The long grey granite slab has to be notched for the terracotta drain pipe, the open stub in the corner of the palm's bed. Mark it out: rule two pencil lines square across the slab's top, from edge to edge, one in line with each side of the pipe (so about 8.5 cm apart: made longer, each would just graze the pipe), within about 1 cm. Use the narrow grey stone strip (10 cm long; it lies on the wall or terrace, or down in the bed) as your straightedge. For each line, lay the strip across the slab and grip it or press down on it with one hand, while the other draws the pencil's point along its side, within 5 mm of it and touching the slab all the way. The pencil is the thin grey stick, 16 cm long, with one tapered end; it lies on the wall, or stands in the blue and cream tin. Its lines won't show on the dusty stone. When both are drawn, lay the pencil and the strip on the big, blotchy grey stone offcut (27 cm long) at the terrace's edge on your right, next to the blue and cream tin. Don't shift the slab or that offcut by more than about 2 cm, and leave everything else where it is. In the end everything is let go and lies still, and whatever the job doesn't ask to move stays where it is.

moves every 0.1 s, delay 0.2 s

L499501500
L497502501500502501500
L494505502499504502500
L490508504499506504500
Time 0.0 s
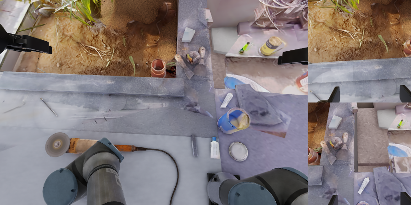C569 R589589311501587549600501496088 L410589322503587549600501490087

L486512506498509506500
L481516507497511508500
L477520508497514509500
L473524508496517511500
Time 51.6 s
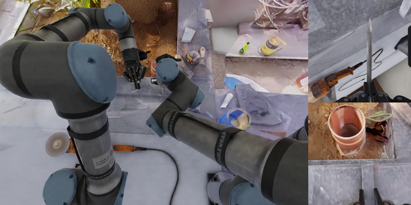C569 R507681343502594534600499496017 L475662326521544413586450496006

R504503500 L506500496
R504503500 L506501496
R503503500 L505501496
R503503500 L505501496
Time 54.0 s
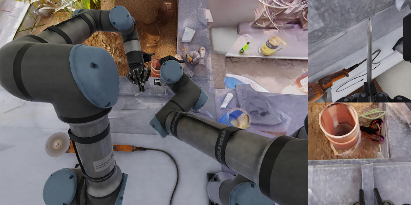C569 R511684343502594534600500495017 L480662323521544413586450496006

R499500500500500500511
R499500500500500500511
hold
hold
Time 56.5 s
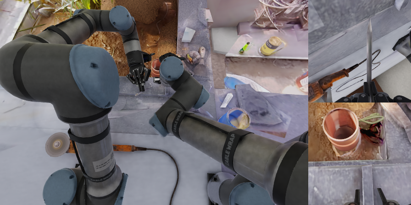C569 R510679343502594534600500495028 L480662323521544413586450496006

R500501500500500500472
R500501500500500500472
R500501499500500500472
hold
R500501499500500500480
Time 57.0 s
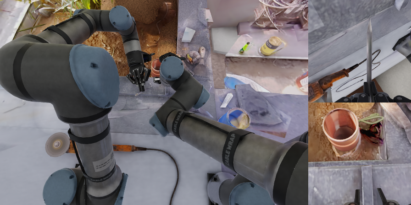C569 R511679343502594534600500495024 L480662323521544413586450496006

R500501499500500500495
hold
hold
hold
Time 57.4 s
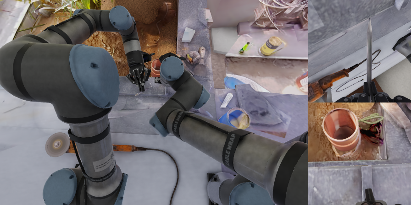C569 R511679343502594534600500495000 L480662323521544413586450496006

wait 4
R500500500497499508500
R499500500494497515500
R499500500492496522500 L505501497
R499500500490495526500 L509502494
R499499499489495528500 L514503491
R499499499489495529500 L517503488
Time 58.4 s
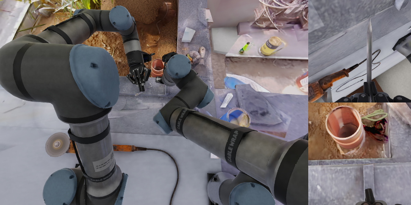C569 R510679343492595530599510496000 L480662323521544413586450496006

R499499499489495529500 L518502487
R499498499489495528500 L518502487
R499498499491496523500 L515502490
R499498500492496522500 L514502490
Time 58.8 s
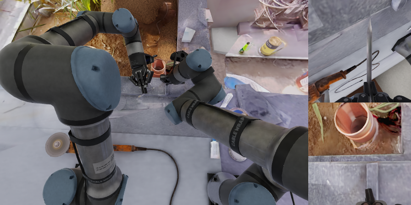C569 R510680343468592521594533498000 L483663320521544413586450496006

R499498500493496520500 L513501491
R499498500493497519500 L513501491
R500498500495497515500 L510501493
R500498501495498514500 L509501494
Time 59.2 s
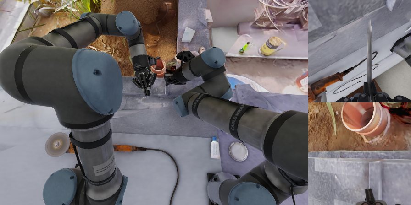C569 R509679342450586513587550498000 L487664318521544413586450496006

R500499501495498513500 L509501494
R500499501495498513500 L509502495
R500499500495498513500 L509502495
R500499500496498512500 L508501495
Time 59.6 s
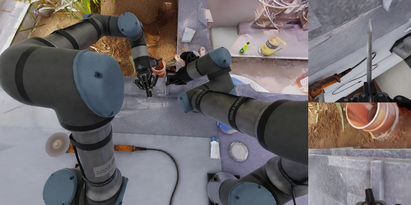C569 R509679342440579509580560498000 L489664317521544413586450496006

R500500500497498509500 L507502496
R500501501498499506500 L507502496
R500501501499499504500 L507502497
R500502501499500503500 L506502497
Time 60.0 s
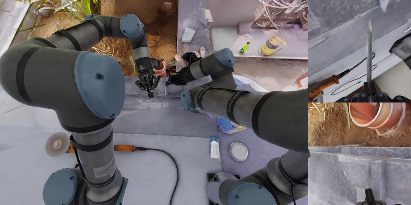C569 R509679342432574505573568497000 L490664316521544413586450496006

R500502501 L506502498
R500502501 L505502498
R501501501500500502500 L505502498
R501501501 L504503498
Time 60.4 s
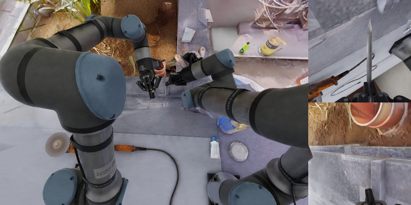C569 R509680342430572504572570496000 L492665315521544413586450496006

R501501501 L504503499
R501502500 L504503499
R500502500 L504503499
R500503500 L504503499
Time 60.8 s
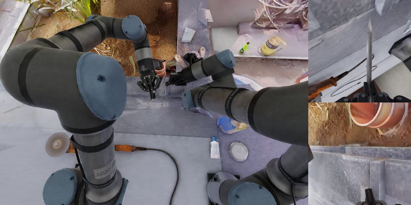C569 R509680342430571504571571496000 L493665315521544413586450496006

R500503500 L504503499
R500503500 L504504499
R500503500 L504504499
R500502500 L505504499
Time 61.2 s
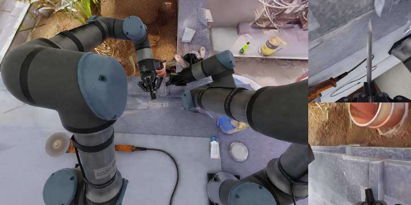C569 R509681342429571504570571496000 L493666315521544413586450496006

R501502500 L504503499
R501502500 L503502499
R501502499 L502501500
R501502499
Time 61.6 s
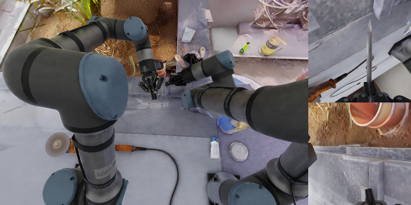C569 R509681342429570504570571497000 L494666315521544413586450496006

R501502499
R501502499
R501502500
R501502500
R501502500
R501502500
R501502499
R501502499
R501502499
R501502499 L501502500
R501502500 L502504500
R501502500 L502505500
R501502500 L503507500
R501502499 L504507499
R501502499 L504507499
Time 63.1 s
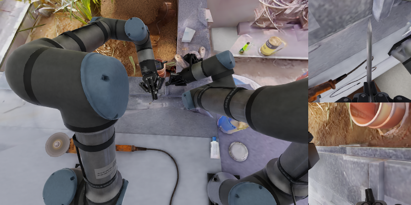C569 R509681342429570504570571497000 L495667315521544413586450496006

R501502499 L503506499
R501502499 L503506499
R501502499 L502504499
R501502500 L502503500
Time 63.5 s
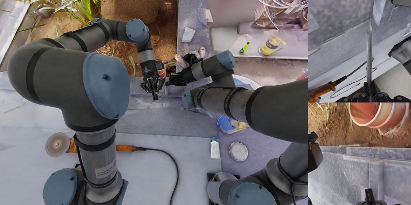C569 R509681342429570504570571497000 L496669315521544413586450496006

R501502500 L501502501
R501502500 L501502503
R501502499 L501502506
R501502499 L501502510
R501502499 L501502514
